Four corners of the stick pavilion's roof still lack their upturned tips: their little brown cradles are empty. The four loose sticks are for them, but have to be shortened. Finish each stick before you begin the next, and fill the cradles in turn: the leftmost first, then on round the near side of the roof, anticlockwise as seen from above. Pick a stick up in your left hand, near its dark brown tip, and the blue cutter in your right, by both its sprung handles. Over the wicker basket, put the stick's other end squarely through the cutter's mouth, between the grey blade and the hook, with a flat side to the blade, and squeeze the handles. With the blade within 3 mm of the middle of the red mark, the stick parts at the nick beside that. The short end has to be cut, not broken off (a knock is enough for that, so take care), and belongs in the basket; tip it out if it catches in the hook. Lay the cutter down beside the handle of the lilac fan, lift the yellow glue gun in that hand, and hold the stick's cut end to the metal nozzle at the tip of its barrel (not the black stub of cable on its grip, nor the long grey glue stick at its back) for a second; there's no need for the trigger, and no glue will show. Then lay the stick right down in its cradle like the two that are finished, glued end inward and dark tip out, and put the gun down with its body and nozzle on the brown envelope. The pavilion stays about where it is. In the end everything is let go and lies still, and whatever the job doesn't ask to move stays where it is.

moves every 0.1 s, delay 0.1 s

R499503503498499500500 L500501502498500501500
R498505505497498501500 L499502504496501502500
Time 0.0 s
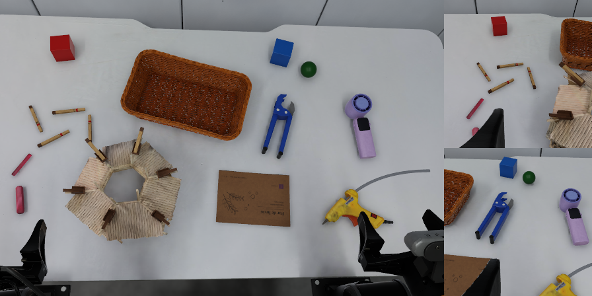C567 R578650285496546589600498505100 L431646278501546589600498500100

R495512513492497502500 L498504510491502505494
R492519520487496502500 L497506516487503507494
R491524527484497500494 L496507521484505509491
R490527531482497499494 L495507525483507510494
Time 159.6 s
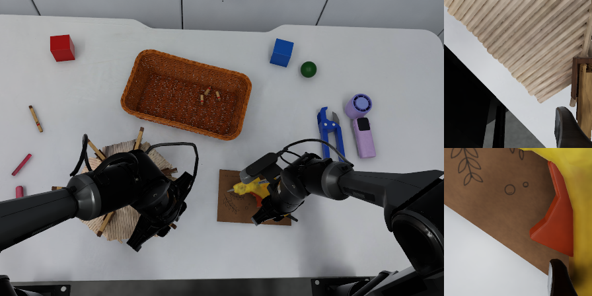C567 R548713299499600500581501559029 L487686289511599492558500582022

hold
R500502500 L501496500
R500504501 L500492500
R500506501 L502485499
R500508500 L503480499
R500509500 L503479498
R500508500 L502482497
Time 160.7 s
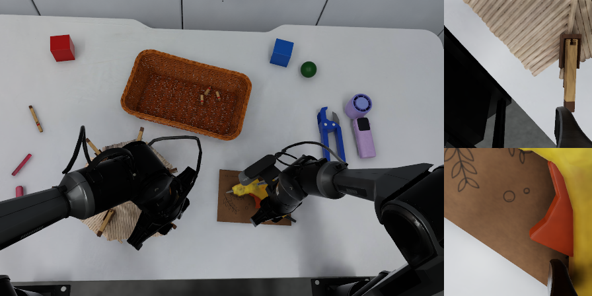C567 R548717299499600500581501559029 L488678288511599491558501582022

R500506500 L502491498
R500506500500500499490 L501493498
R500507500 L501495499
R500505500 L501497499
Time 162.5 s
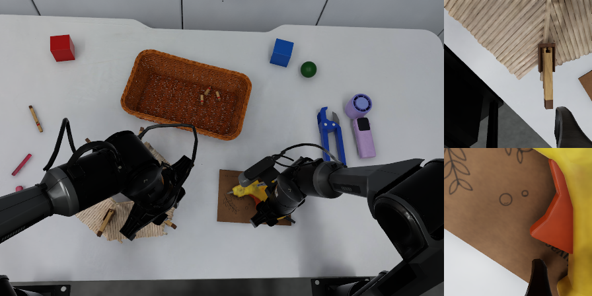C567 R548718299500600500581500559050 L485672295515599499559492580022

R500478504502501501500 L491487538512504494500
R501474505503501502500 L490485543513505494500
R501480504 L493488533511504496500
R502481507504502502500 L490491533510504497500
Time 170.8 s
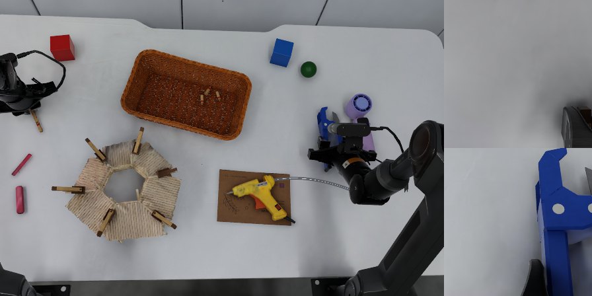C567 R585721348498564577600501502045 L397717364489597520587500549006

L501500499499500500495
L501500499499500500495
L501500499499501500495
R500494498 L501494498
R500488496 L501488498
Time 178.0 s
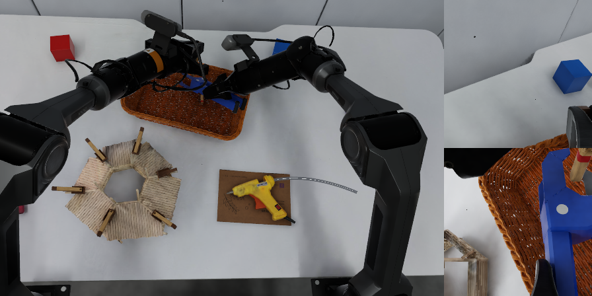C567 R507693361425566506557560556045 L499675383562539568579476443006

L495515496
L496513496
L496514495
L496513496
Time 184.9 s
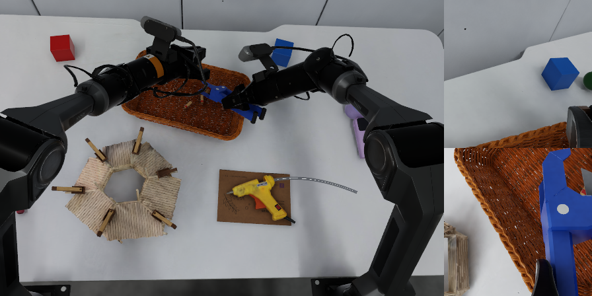C567 R520693355435575515569548554044 L502672377565538566576467444006

R522499495506507488500 L518484462493500485494
R523499495506507488500 L518482459493500484494
R516499497505505491500 L515485468495500487494
R516499496505505491500 L512485468496500487494
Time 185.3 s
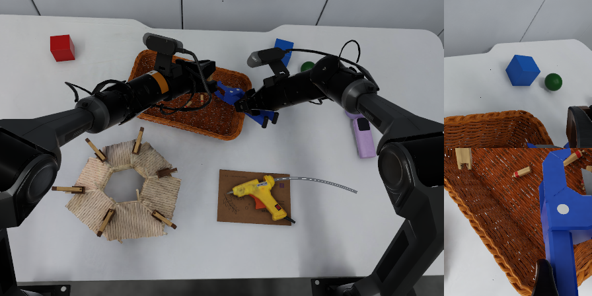C567 R528693354446581524577537551044 L507667366570532564570452448006

R518499494506506490500 L510484465496499487494
R521499493508507488500 L511483459495498486494
R516499496506505490500 L509485468497499488494
R518499497507505491500 L507485467497498488494
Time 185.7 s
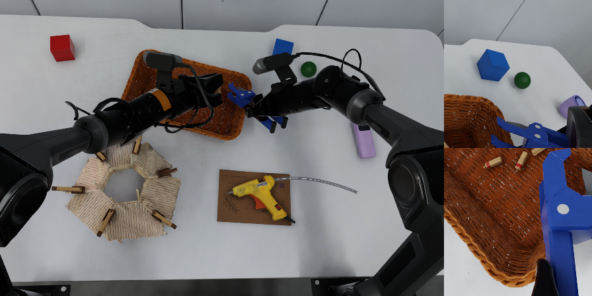C567 R534694352456584532584525549044 L510663355572526564564440452006

R521499496508506490500 L504485464496498487494
R525500495509506489500 L504484459496497486494
R519499497508505491500 L503486468497498489494
R521500497509505492500 L500486468498497489494
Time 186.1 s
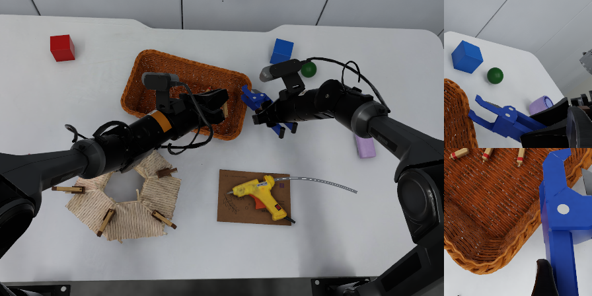C567 R542695351467586540588513545044 L511658343574520565557431456006

R524500495510506491500 L497486465497496489494
R529501495511506490500 L495486459497495488494
R522500497510505493500 L496489469498496490494
R526501497511505494500 L494489472498496491494
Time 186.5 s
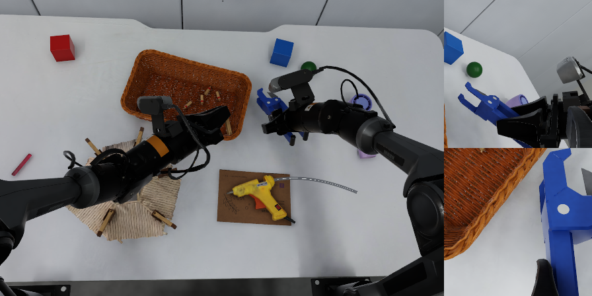C567 R550696349478584549592501540044 L511654331573513567550423461006

R533503496512506494500 L492490471498496491494
R539504495513507494500 L491490468498496491494
R540505495513508496500 L491492475499496493494
R540506495513508498500 L492494483500497495494
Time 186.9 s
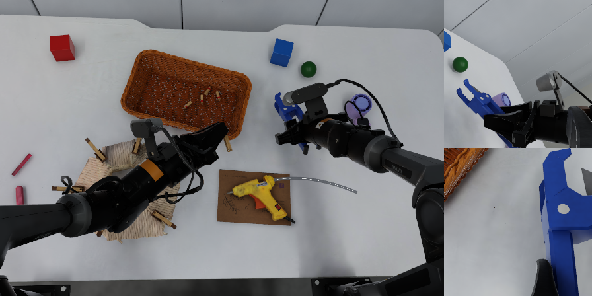C567 R561700347487580559594491532044 L509651322572508569544418464006

R540507495513508500500 L493496487500497496494
R526503498510505501500 L496498491500498497494
R524507497508505504500 L497499495
R527513495507506506500 L498499498
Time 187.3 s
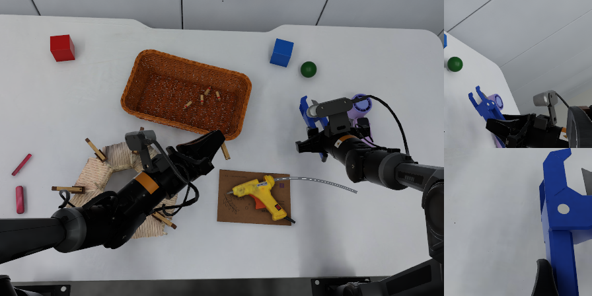C567 R573702346493573568597488523044 L508650319570506571542416466006

R531516492507508508500 L499500498
R526520493507507509500 L499500498
R519521495506505508500 L499500498
R512520497505504507500 L499501498
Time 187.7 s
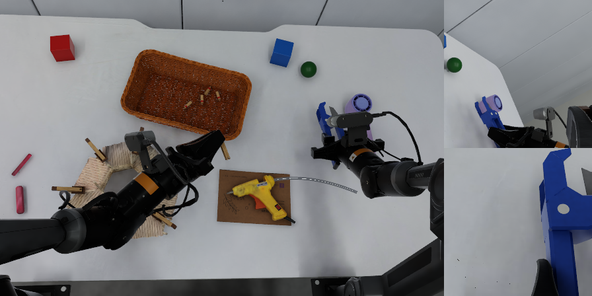C567 R584710344494569572599495513044 L508650319570506571542416466006

R507514498504502506500
R502512498503501504500
R499512499503500503500
R498512499502500503500
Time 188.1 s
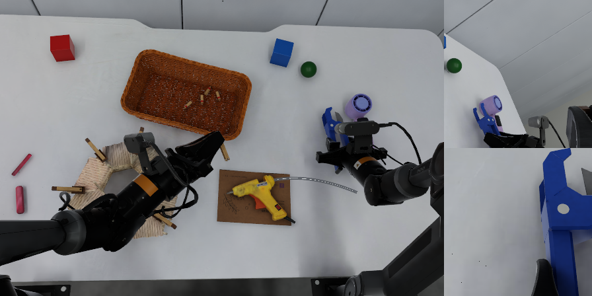C567 R586715344494567574600499509044 L508650319570505571542416465006

R499510499502500502500
R499508499
R499506500
R498506500
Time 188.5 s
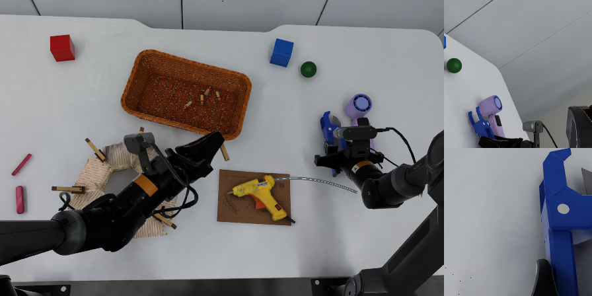C567 R587719343493567574600500509044 L508650318570505571542416465006

R498506500
R498503501
hold
hold
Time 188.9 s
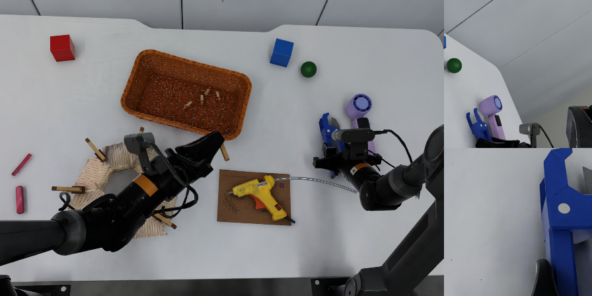C567 R586721343493566574600500510044 L508650318570505571542416465006

hold
hold
hold
hold
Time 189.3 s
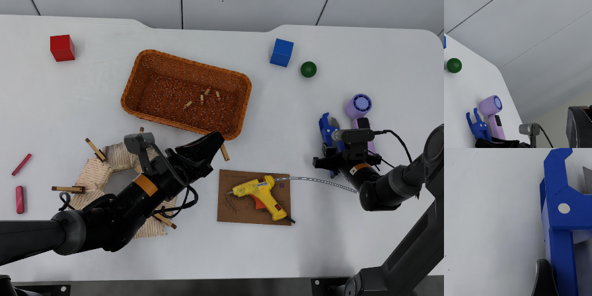C567 R586721343493566575600500510044 L508650318570505571542416465006

hold
hold
hold
hold
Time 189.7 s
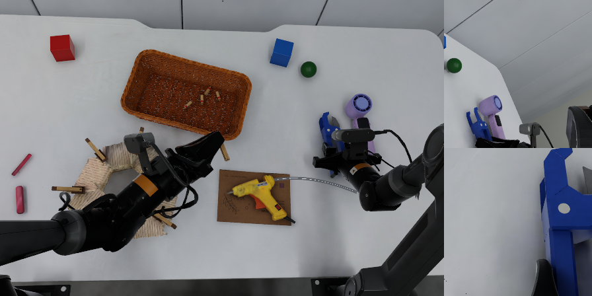C567 R586720344493565575600500510044 L508650318570505571542416465006

R500501499500500501520
R500501499500500501520
R499501499500500501508
R498502498
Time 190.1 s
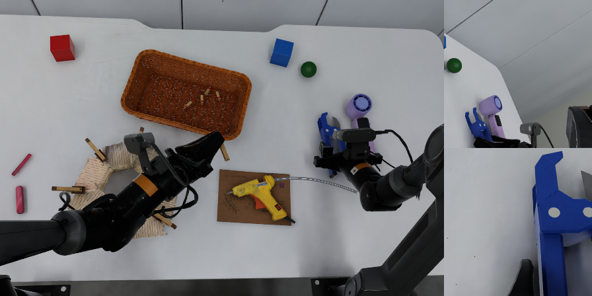C567 R587720344493565576600500509064 L508650318570505571542416465006

R498502498
R498502498
R499495497
R499489496
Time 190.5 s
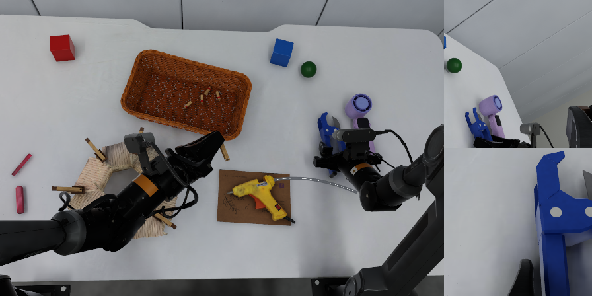C567 R586720344492565576600501509064 L508650318570505571542416465006

R498477494498499499500
R496470491496498498500
R488472488492496496500
R481476486488494494500
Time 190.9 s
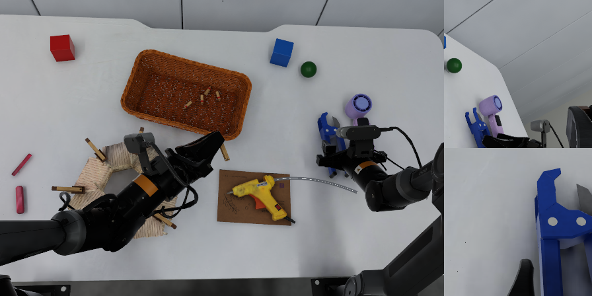C567 R586711342492566574599500511064 L508650318570505571542416465006

R470487484483491492500
R465494483480489491500
R463495483480489491494
R464493483481490492494
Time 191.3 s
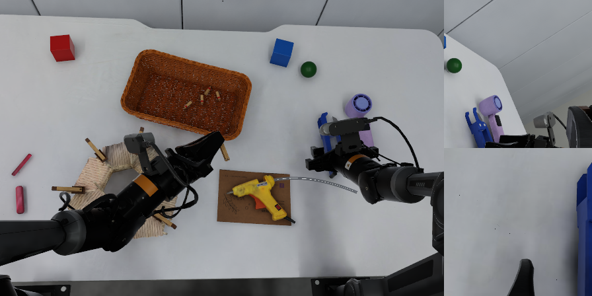C567 R574708335490581558597494525061 L508650318570505571542416465006

R475493488486494494500
R474491487486493495500
R470489485486492495500
R472489486488493496500
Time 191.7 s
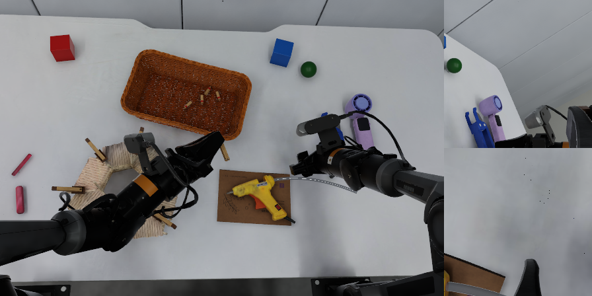C567 R565706329492590543593492535058 L508650318570505571542416465006

R472488483487493496495
R470486480485492496495
R472486482487493497500
R472485479486493497500
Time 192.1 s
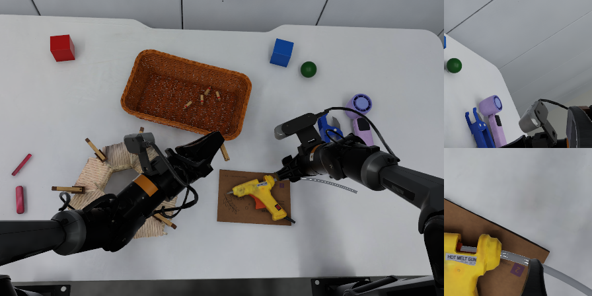C567 R557703322494596528589493545054 L508650318570505571542416465006

R473485478486493497500
R474485478486493497500
R482489484490495498500
R485491486492496498500
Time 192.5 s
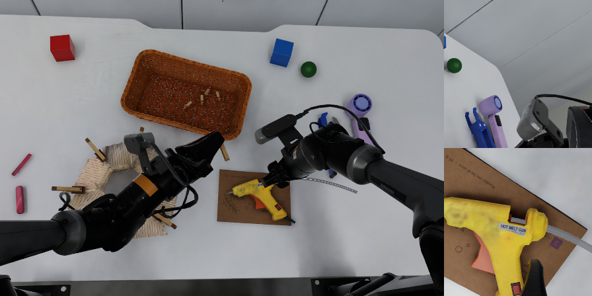C567 R550699316496599515586496552054 L508650318570505571542416465006

R486492487492496498500
R486492487492496498500
R488493488492497498500
R490494489493497499500
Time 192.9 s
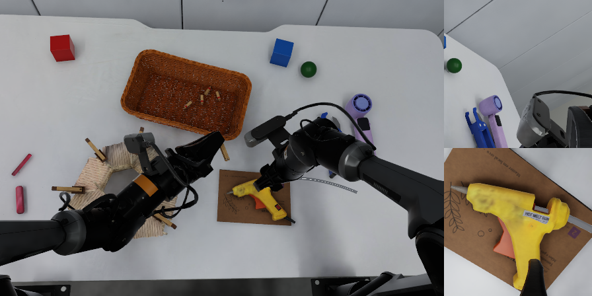C567 R547697313497600510583497555054 L508650318570505571542416465006

R491495491494498499500
R491495491495497499500
R491494491495497499500
R491494491495498500500
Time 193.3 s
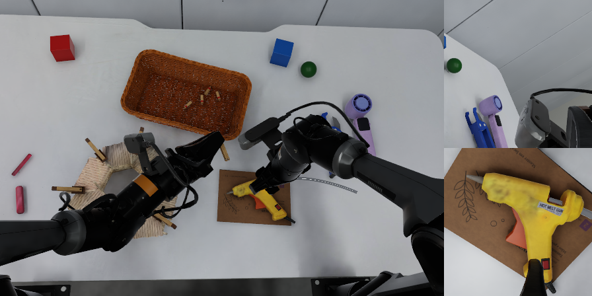C567 R544696311499600504582498557054 L508650318570505571542416465006

R493495492495498500500
R495496494496499500500
R496497496
R497497497
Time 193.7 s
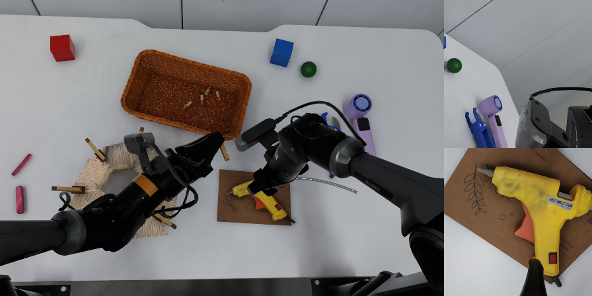C567 R544695310499600502582499558054 L508650318570505571542416465006

R497497497
R497497497
R497497498
R498498499
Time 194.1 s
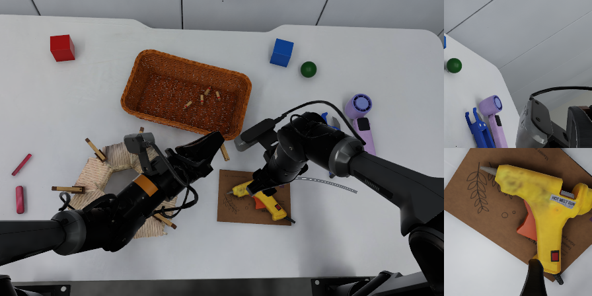C567 R543695309499600501581500558054 L508650318570505571542416465006

hold
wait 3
R502506496
R505513491
R510523484
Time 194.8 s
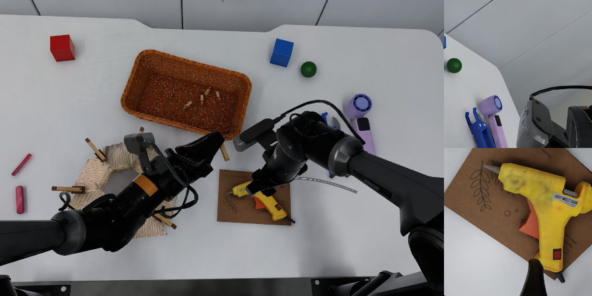C567 R544695307500600499581501558054 L508650318570505571542416465006

R512531480
R512531482
R510531486
R508529490
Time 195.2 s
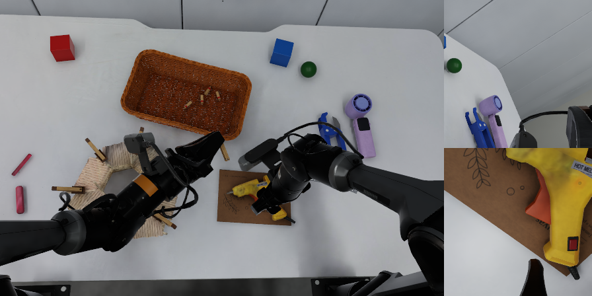C567 R547705300500600498581502559054 L508650318570505571542416465006

R507527493
R506519497
R504516500
R503515502
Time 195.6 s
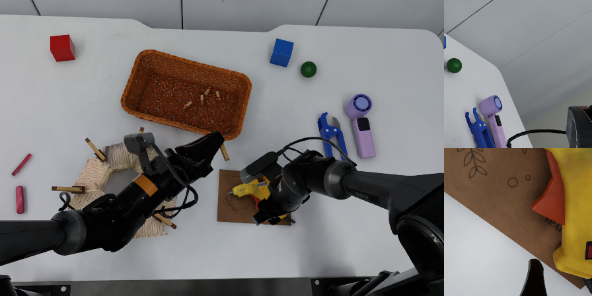C567 R548712298499600498580502560054 L508650318570505571542416465006

R502515502
R502513502
R503511502
R503508502
